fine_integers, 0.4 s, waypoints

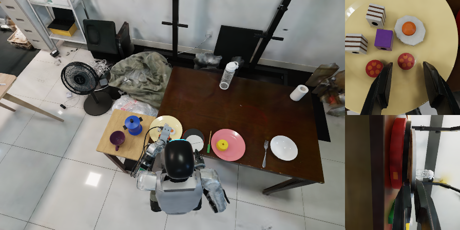R 216 -137 36, 99 7 -10, 10 1 100, 5. L 320 40 32, 61 -35 -71, -48 -88 2, 41. Camera -149 32 1163, 49 -3 -87, -6 -100 0
21587,-13694,3617,12433,13356,12067,476,32007,4030,3161,26451,-6688,10864,4143

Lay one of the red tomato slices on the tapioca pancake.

21592,-13693,3637,12407,13351,12072,0,32778,3768,1304,26712,-6734,10396,4129
